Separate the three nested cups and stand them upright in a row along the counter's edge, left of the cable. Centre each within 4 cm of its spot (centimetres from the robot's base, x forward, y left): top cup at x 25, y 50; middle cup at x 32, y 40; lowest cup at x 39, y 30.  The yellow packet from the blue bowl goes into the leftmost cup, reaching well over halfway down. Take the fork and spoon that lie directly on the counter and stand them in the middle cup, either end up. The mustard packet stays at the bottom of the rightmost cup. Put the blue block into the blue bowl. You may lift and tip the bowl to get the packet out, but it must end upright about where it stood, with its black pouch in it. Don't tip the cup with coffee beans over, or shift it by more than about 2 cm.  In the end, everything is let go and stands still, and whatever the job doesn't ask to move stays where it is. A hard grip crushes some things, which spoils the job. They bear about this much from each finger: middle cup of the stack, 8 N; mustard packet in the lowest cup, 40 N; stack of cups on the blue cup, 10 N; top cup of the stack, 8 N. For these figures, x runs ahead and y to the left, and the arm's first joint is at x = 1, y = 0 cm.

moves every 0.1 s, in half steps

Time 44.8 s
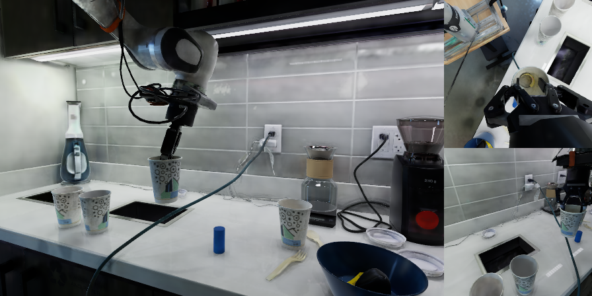C505 R459528413469595492490505599050e412433324

R348518530508504497500
R366532526507504498500
R397554520507504498500
R421572518507506498500
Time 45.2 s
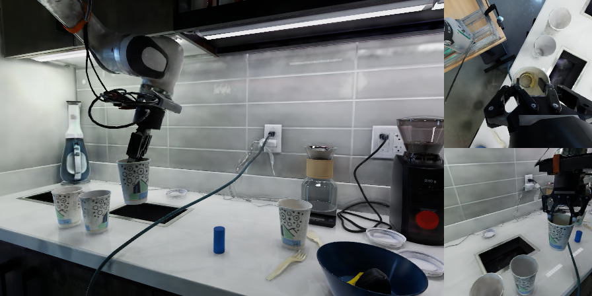C505 R439532417470595493489504599050e405431320

R449580515506506500500
R468582510506506500500
R483574512507504501500
R492572514507504501500
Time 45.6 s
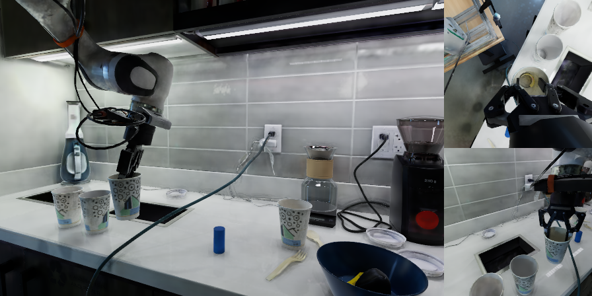C505 R434542416471595493491504599050e405431321

R495564517506504503500
R495560517506502503500
R495552517506502503500
R495548517507502501500
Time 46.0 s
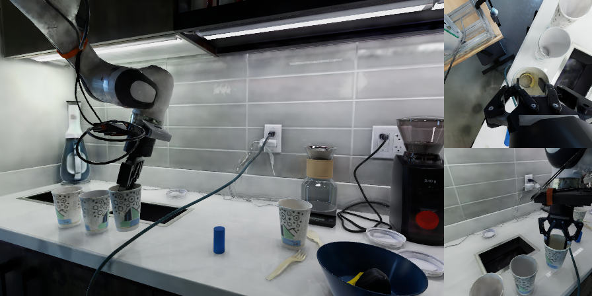C505 R434550416471595493492505600050e406432324

R495542517507500501500
R495540517507500501500
R495536517507500501500
R495534517507500501500
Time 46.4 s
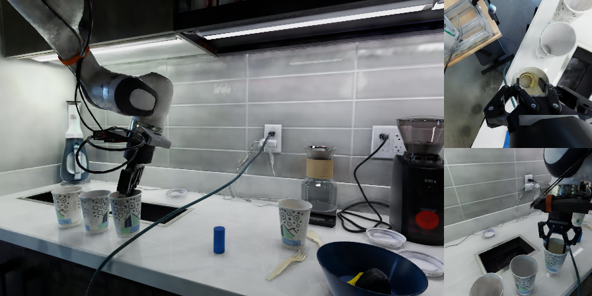C505 R434554416471595493492505600050e408433325

R496530516506500503500
R496528516506500503500
R496526516507500501500
R496526516507500501500
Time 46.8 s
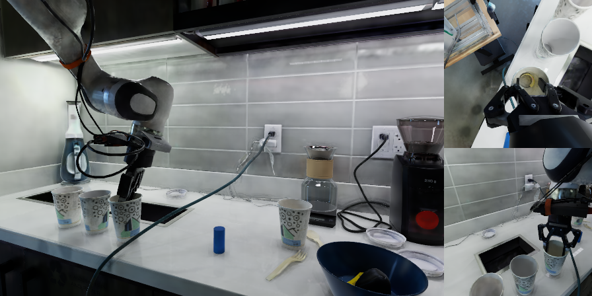C505 R434556416471595493492505600050e408433326

R496520516507498501500
R495516514507498501500
R496514516507498501486
R497512514507498501486
